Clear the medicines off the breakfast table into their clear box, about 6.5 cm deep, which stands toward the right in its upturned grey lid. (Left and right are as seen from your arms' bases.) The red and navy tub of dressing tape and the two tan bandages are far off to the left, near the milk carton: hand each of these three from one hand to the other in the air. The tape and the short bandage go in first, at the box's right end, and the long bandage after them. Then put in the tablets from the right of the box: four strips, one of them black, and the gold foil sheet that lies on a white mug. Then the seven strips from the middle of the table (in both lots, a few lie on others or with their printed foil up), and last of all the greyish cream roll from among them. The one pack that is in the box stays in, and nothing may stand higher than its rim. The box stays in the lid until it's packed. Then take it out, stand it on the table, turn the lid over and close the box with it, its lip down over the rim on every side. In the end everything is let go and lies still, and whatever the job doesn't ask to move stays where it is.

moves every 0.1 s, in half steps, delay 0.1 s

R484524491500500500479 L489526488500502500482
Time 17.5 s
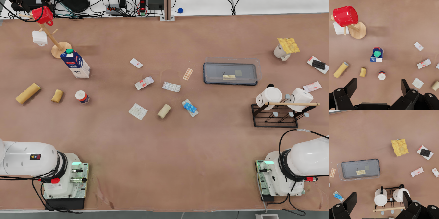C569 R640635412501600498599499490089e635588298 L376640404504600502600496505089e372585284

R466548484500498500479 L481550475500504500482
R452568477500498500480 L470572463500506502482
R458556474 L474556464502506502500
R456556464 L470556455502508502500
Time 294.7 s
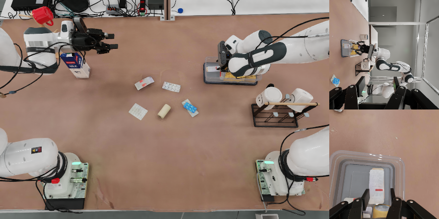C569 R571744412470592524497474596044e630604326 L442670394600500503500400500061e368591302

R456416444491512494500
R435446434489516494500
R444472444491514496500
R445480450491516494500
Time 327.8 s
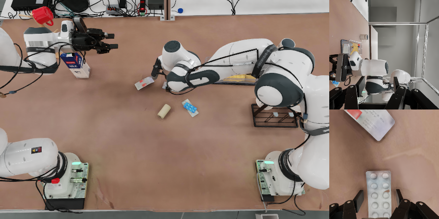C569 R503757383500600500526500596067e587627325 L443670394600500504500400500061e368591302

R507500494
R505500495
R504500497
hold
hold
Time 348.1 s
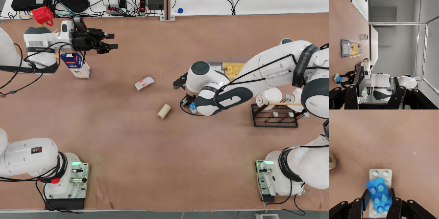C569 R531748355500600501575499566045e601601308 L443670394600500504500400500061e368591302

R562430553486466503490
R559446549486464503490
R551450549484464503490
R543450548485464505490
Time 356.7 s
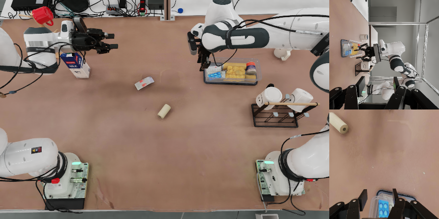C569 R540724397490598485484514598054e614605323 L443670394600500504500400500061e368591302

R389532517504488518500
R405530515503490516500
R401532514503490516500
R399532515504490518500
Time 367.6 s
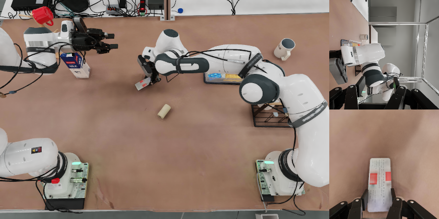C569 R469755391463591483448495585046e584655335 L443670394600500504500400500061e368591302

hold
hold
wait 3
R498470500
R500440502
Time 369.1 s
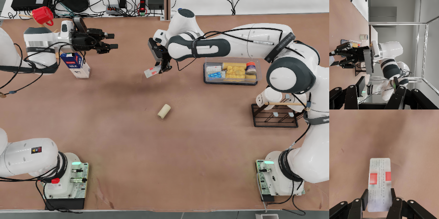C569 R485731397464592486457497590046e597630335 L443670394600500504500400500061e368591302

R608452468487512497490
R573466467488510500490
R570472471488510500490
R571474477488510502490
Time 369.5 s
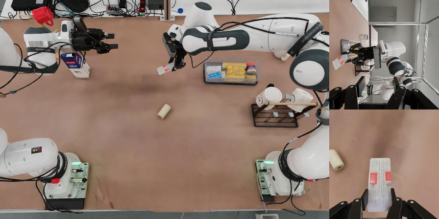C569 R504724396467593485465503594046e608616331 L443670394600500504500400500061e368591302

R582474481490512502490
R564474483491508504490
R568476484493508504490
R570478484493508504490
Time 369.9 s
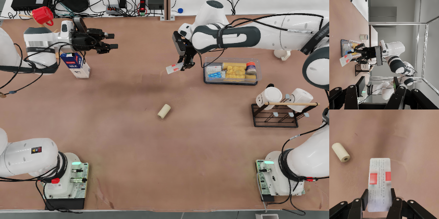C569 R515723396469594484470506595046e613611329 L443670394600500504500400500061e368591302

R579480486493508504490
R563482487493504506490
R565480489493504506490
R567480488493504506490
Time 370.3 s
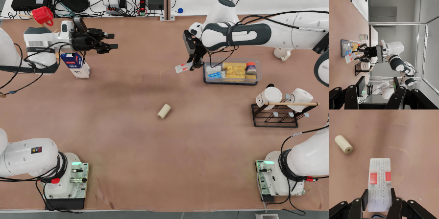C569 R529723396470594484477510597046e619606326 L443670394600500504500400500061e368591302

R575480489493506506490
R561480488493504506490
R565480487493504506490
R569478486493504506490
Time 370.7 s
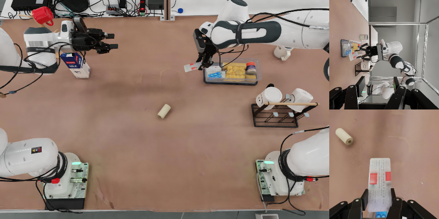C569 R541723397470594483483512598046e623603323 L443670394600500504500400500061e368591302

R577478486493504504490
R561478488495502505490
R565478491495504505490
R567478490495504505490
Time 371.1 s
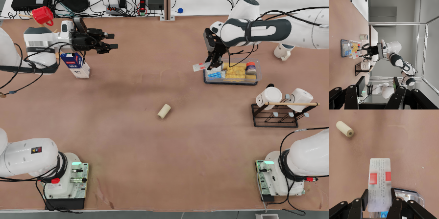C569 R553723397471594483488515598046e627600320 L443670394600500504500400500061e368591302

R578480492493506504490
R562480491495504505490
R564478493495504505490
R566478493495504505490
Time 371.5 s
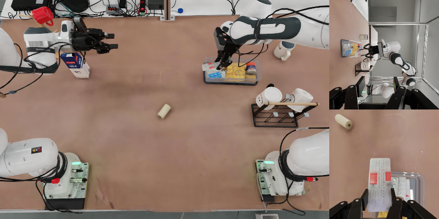C569 R565723397472594482494517598046e630598317 L443670394600500504500400500061e368591302

R574478493493504506490
R556478493495502505490
R558478494495502507490
R560478496495504507490
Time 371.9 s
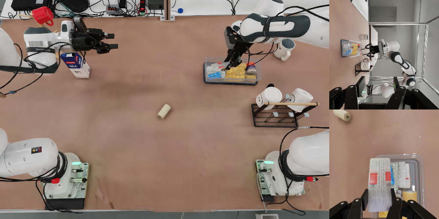C569 R576723398473594481499519598046e632596315 L443670394600500504500400500061e368591302

R558480494495504507490
R567480497495506505490
R571478498495506505490
R567480497495504507490
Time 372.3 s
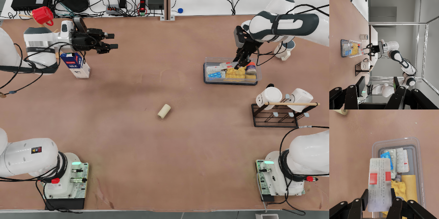C569 R589723398473594480505522597046e635595313 L443670394600500504500400500061e368591302

R561482498497502507490
R544490497497502507490
R532496496497500507490
R513514495497498507490
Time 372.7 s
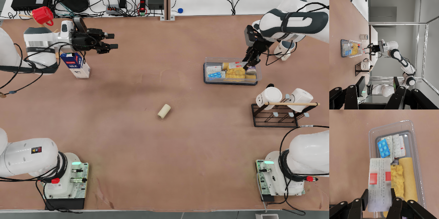C569 R600723398474594480510523597046e637595312 L443670394600500504500400500061e368591302

R504530497500496508490
R496546501500494508490
R489554506502494508490
R486546511502494510490
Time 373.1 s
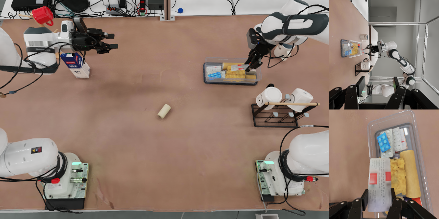C569 R604728396474594479512525596046e638595313 L443670394600500504500400500061e368591302

R486542513502492508490
R486536513504492507490
R488530513504492507490
R488524513503492505490
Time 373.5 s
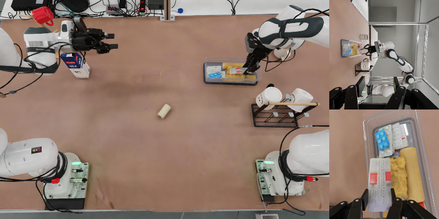C569 R604734396472594479512525596046e639597317 L443670394600500504500400500061e368591302

R487520509503492505490
R487520509503492505490
R489520506503492505490
R489522506503492505490
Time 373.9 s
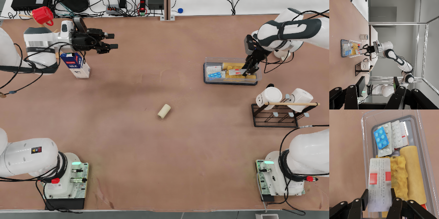C569 R604737396472594479512526596046e639598318 L443670394600500504500400500061e368591302

R489520506503492505490
R487514509503492505490
R488508511503492505490
R488504513503492505490
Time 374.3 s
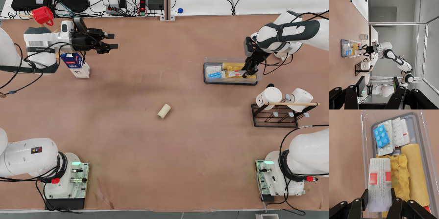C569 R604739395472594478512526596046e639599319 L443670394600500504500400500061e368591302

R488504513503492505490
R488502513503494504490
R488502513
R490500510
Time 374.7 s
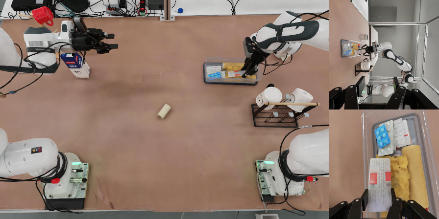C569 R603740395472594479509525597046e639599320 L443670394600500504500400500061e368591302

R494500509
R497498507
hold
hold
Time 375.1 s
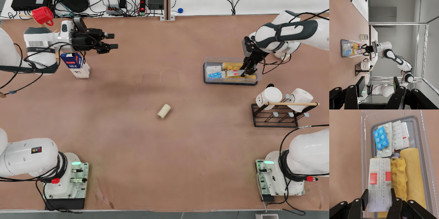C569 R602740397472594479508524597046e639600321 L443670394600500504500400500061e368591302

R499498496
R499498496
R499498494
R499498494
R499498496
R499498496
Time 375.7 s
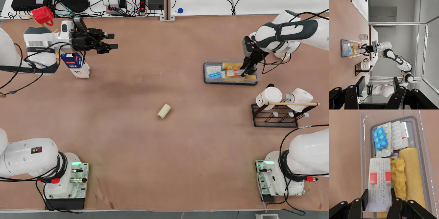C569 R602740397471593479508524597046e639600321 L443670394600500504500400500061e368591302

hold
hold
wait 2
R500498500500500500514 L528510507
R500498500500500500508 L554520515
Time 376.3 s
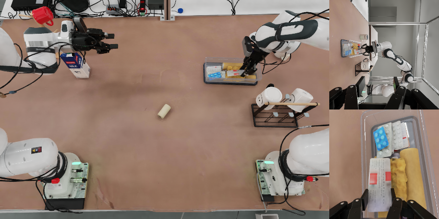C569 R602740396471593479508525597046e639600321 L443670394600500504500400500061e369591302

R500498500500500500508 L573526520
L587530525
L590532531
L585530534
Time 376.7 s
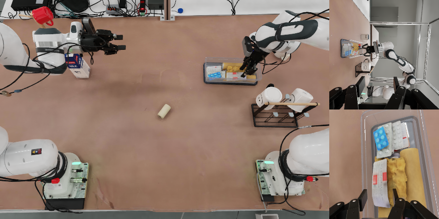C569 R602740396471593479508525597054e639600321 L453673395600501504501400501061e371592304

R498472502 L583532538
R495444507500502500500 L586532540
R496426509 L581530538
R470434492501516496500 L557520531
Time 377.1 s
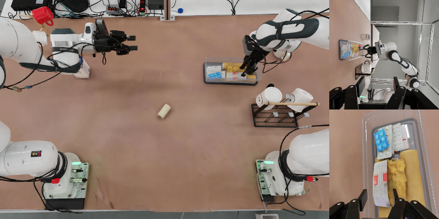C569 R602737397470593478508525596054e639599320 L465678398600502503502400502061e373596310

R446454474500530492500 L532512524
R442476465498532490500 L510504520
R433494451498536488500 L500498518
R430502449499542486500 L499498516
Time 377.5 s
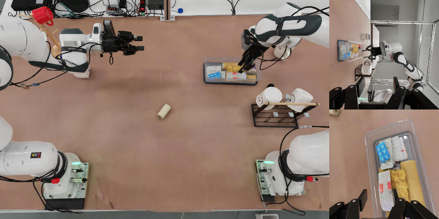C569 R594729396469593480518526595054e636596315 L471680400600501503501400502061e375598314

R446506456500538488500 L499498515
R444504454500540488500 L498498513
R439500453502542487500 L500500510
R449500461502538487500 L499500506
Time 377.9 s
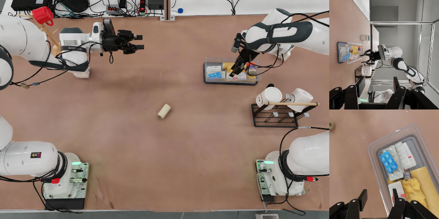C569 R584730391470594483533528590054e632594312 L471680401600501503501400500061e375598314

R442498457502540487500
R438498456502544487500
R449498461502538487500
R444498458502540487500
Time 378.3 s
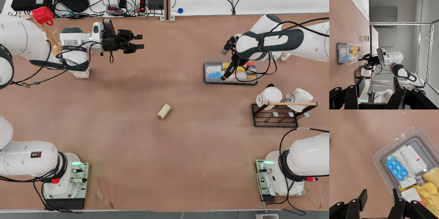C569 R574730386471595486550527582054e628593308 L471680402600500504500400500061e375599315

R438496456502542487500
R450498463502538489500
R445498460502538489500
R443498459502542487500
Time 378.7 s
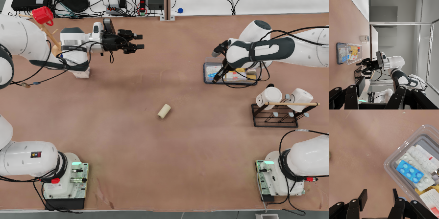C569 R562730379473596490567526569054e624592305 L471680402600500504500400500061e375599315

R452498465503536487500
R445500462503538487500
R443500461503540485500
R455500468505534487500
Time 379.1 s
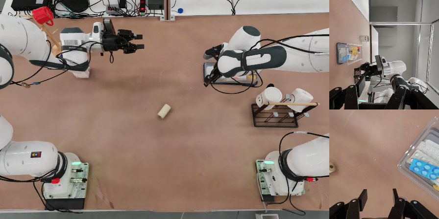C569 R552730374475597492580525555054e621592304 L471680402600500504500400500061e375599315

R448502468505536487500
R442504467503538487500
R454504473504534489500
R443506473504536489500
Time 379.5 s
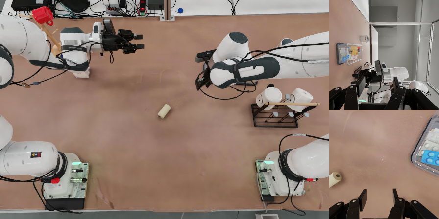C569 R542730367480598495590521539054e617592302 L471680402600500504500400500061e375599315

R436508476504540489500
R441508483504534491500
R429510482502536491500
R423514481502538491500
